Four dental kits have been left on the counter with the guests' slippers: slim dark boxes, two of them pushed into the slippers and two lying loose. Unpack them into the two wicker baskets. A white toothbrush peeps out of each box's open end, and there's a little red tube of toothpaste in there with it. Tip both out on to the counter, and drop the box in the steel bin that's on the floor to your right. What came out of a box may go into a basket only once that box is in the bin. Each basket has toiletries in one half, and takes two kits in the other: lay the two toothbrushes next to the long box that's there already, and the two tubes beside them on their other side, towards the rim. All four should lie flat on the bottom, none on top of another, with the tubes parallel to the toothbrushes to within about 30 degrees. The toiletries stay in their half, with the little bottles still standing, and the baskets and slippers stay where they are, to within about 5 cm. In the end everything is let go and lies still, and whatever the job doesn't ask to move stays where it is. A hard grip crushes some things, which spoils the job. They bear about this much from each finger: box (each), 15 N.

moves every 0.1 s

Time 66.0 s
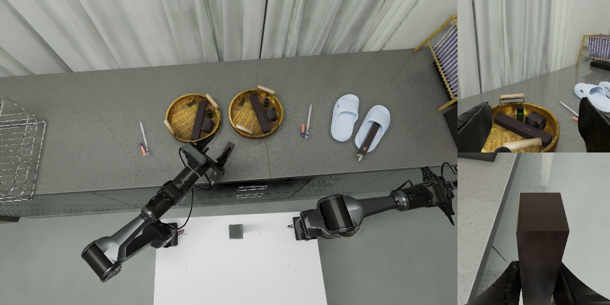C570 R666709291570569521526503404021 L487691330565501576576500435063

R501519448495512507500
R498517460496509507500
R496516473497506506500
R495515484497503506500
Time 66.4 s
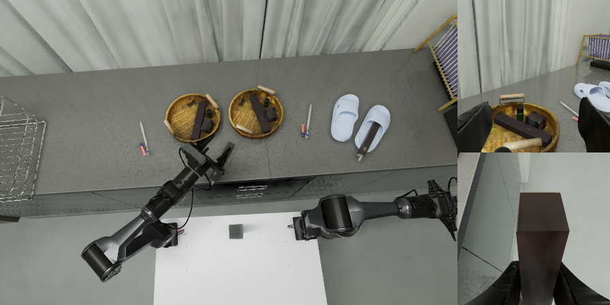C570 R667711280570570513517501401021 L487691330565501576576500435063

R495513491497501506500
R495512493498501505500
R495511494498501505500
R495511494498500505500
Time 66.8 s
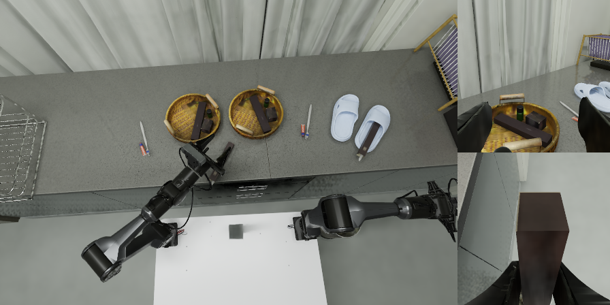C570 R667712280570571512516501401021 L487691330565501576576500435063

R495511494498500505500
R495509495498500504500
R496507497499500503500
R498504499
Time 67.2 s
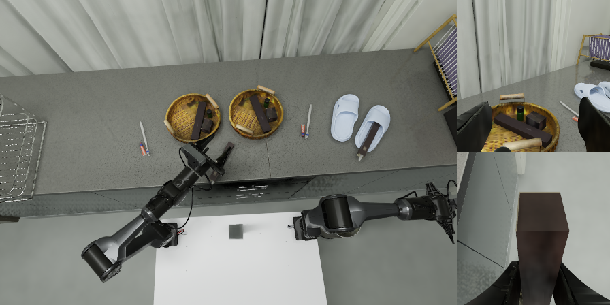C570 R666714278567573511516500401021 L487691330565501576576500435063

hold
hold
hold
R500500500500500500539
